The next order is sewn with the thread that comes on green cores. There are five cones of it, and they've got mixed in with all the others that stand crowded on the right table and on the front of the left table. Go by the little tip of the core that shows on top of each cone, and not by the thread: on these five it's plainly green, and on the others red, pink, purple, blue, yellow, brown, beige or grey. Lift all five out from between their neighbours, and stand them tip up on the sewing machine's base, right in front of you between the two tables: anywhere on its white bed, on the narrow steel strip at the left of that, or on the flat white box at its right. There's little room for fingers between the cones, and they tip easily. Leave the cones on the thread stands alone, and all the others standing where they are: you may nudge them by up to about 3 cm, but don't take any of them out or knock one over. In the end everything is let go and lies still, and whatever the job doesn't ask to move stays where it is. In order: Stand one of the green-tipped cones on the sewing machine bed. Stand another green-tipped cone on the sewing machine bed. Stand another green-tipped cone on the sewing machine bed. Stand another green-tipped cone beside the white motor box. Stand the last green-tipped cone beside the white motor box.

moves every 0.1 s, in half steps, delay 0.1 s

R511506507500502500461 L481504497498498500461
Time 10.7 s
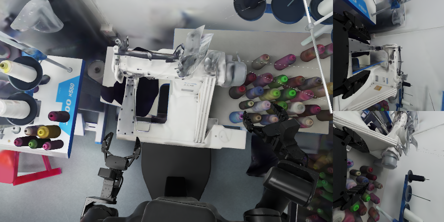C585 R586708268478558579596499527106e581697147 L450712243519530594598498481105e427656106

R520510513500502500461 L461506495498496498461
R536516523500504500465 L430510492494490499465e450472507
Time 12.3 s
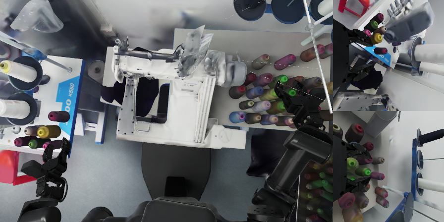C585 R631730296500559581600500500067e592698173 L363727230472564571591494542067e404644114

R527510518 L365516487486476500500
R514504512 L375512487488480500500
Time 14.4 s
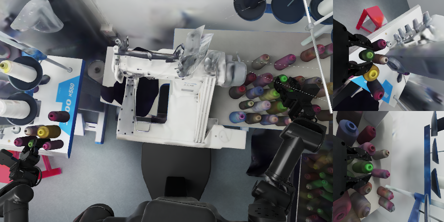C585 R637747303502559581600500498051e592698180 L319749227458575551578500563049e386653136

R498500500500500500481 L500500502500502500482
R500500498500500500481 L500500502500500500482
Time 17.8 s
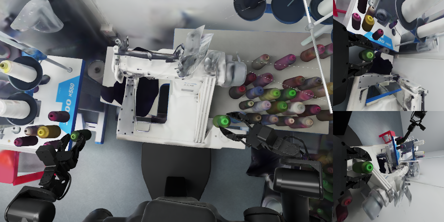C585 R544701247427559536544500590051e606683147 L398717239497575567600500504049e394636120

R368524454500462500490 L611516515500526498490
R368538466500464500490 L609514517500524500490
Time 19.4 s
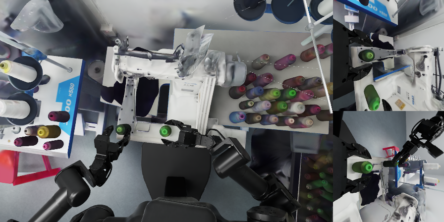C585 R489732240421559516520500598070e597696169 L438732245513575565598500481069e379649145

hold
hold
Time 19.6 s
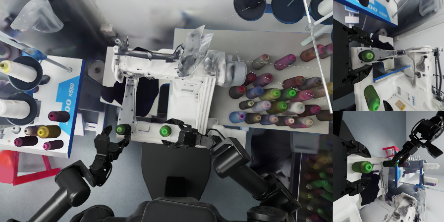C585 R489732240421559516520500598076e597696169 L438732245512575565598500481075e379650146

hold
hold
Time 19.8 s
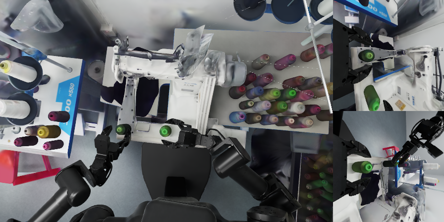C585 R489732240421559516520500598076e597695169 L439732245513575565598500481075e379649145

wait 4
R516490502 L497490492502500500500
R533478501 L496480484506500497500
R560462508 L494468471510500497500
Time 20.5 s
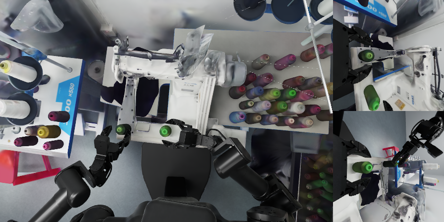C585 R491731239420558516519500598076e598695168 L438731245513574566598500480075e380649143

R574450512 L493462463512498498500
R596438523502512500490 L492456455514498498500
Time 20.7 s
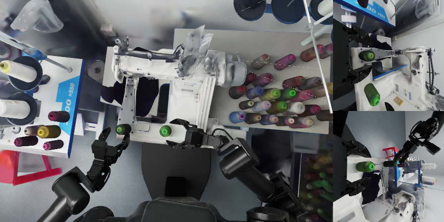C585 R497726240420558515519501598076e602692167 L438727242514571570598500480075e383645136

R607430527502524500490 L491454453516500496500
R615432526502530498492 L489460453514500496500
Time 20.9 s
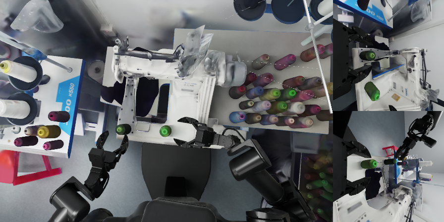C585 R506720242421558519524501597072e605689163 L437722238515566574598501480075e388639128

R617434528502534498500 L490466457510498497500e537424460
R623444529502538498500 L493474467506498497500e521436479
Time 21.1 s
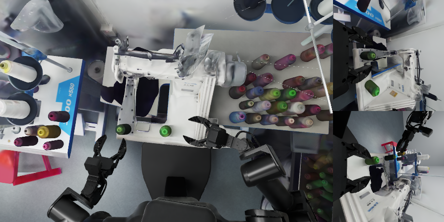C585 R517713245424558528534500594066e607686157 L436717235515561577598500480075e393632121

R625452529502540500500 L496480472504500499500
R631468528500544500500 L496490484
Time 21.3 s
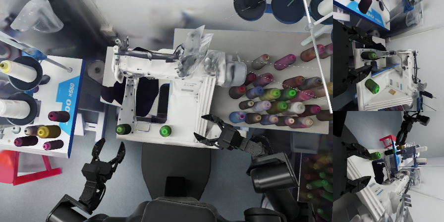C585 R529708247428558538546500589066e606685150 L436715232515559579598500481075e395626119

R635480529500546500500 L499498492
R635500527500546500500
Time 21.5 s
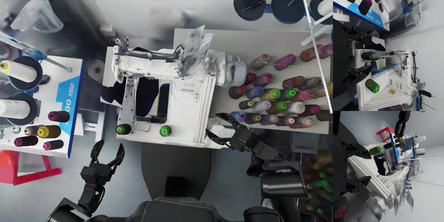C585 R542705250435558548560500580066e602685143 L435714231515559579598501481075e396624118

R633514528500546500500 Le488492512
R633530526500548500500 Le486490514
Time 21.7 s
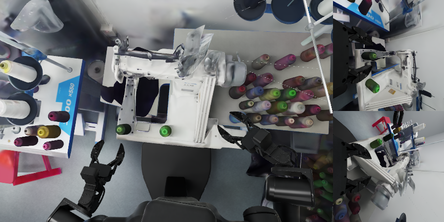C585 R559706254445558560574500567066e595686137 L436714231515559580598500481075e396623119

R631536528500548498500
R629544524498548500500
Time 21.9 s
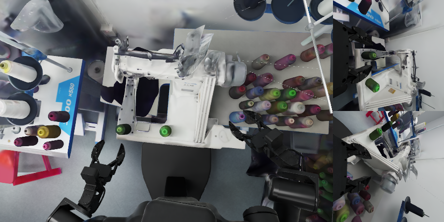C585 R572709257457559568584500554066e591687134 L436714230516559579598500480075e395623120

R627544525500546500500
R627544527500546500500e475516508
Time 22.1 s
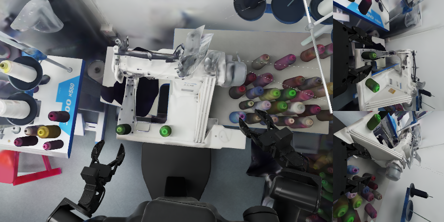C585 R581713258466559573590500543066e588688133 L436714230516559579598500481075e395623120

R625544527500544500500e486516516 Le484492516
R625544525500540500500 Le482492519
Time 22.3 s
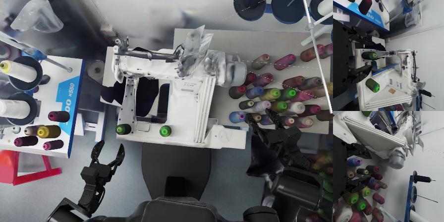C585 R594717261478559578596499528066e585690134 L435714230515559579598500481075e394623120

R623546525500538502500
R617540526502534502500
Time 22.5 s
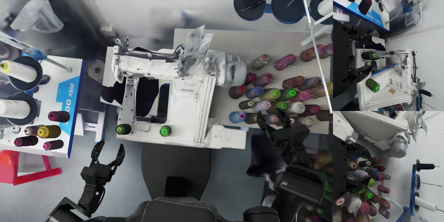C585 R610723264491559580599500511066e584693138 L436714230516559579598500481075e393622122

R609536525502530500500
R590530522502524500500e518506528
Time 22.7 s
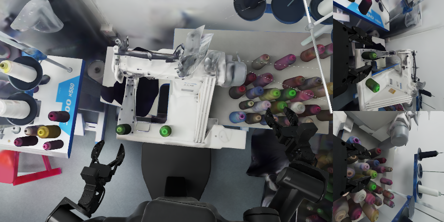C585 R618726265498559581600500503066e583694141 L436714230516559579598500481075e393622122

R575526518502518500500e523500523 Le486492516
R560520512500512500500 Le484492518
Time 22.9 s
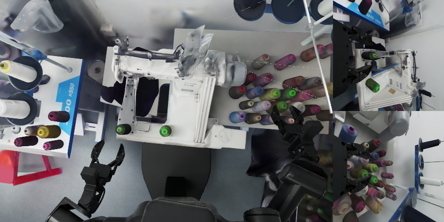C585 R628730268505559581600500494066e585695144 L435714230515559579598500481075e392621123

R548514509500510500500
R527504508
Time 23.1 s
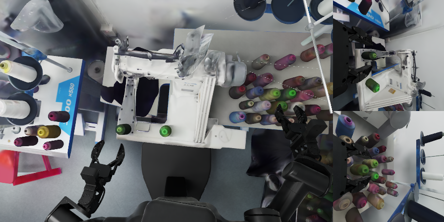C585 R631732268507559580600500491066e586695145 L436714230516559579598500481075e391621124

R513500504
R505498503
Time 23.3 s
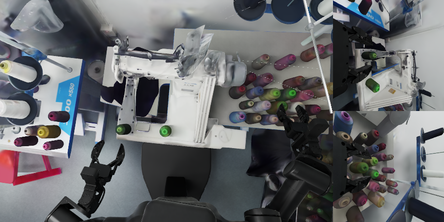C585 R633732269508559580599500489066e586696146 L436714230516559579598500481075e391621124

R502498502
R502496502
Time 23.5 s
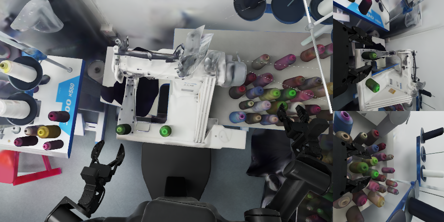C585 R634732269508559580599500489066e586696146 L436714230515559579598500481075e391621124

R502496502
hold
R501516506
R499536510
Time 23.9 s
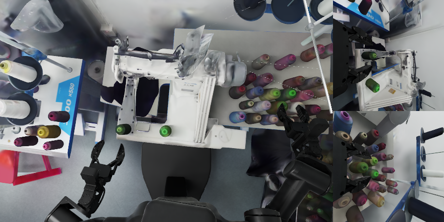C585 R634732269509559581599500489066e586696147 L436714230515559579598500481075e391621124

R495562509
R493572507
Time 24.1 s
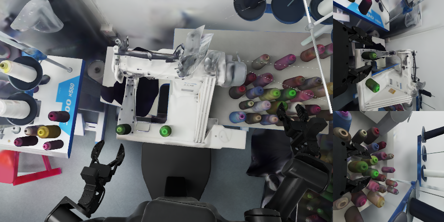C585 R635736270509558581599499489066e586696147 L436714230515559579598500481075e391621124

R494564503e508496497
R494550501e513492494
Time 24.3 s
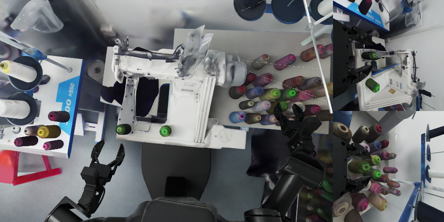C585 R634743271509558581599499489066e585696148 L436714230515559579598500481075e391621124

R497528496498498500464
R497514494498500502464
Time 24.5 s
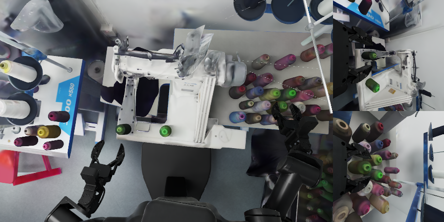C585 R634746271509558581599499489063e587696147 L436714230515559579598500481075e391621124

R498502498500500500472
R496502499500500500475
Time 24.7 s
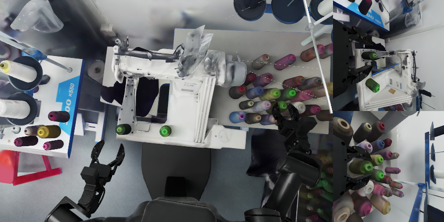C585 R634747271509558581599500489056e587696147 L436714230515559579598500481075e391621124

R498502498500500500475
R498502498500500500475
R498480498
R498458500
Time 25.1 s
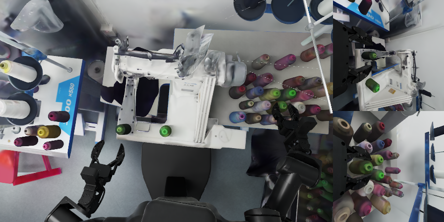C585 R634747271509559580599500489056e587696147 L436714230515559579598500481075e391621124

R500418502
R503392504
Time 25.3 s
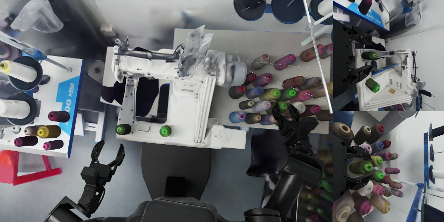C585 R633741270509560580599501489056e588695146 L436714230515559579598500481075e391621124

R503374504e535484503
R499370504e538486513
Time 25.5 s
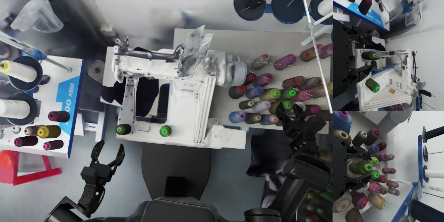C585 R633732270509560580599501489056e590694146 L436714230515559579598500481075e391621124

R494382503
R492398501
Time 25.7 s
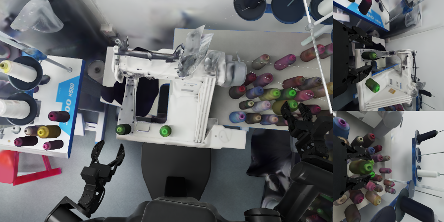C585 R632721270509560580599501489056e593693147 L436714230515559579598500481075e391621124

R494440503
R503472506
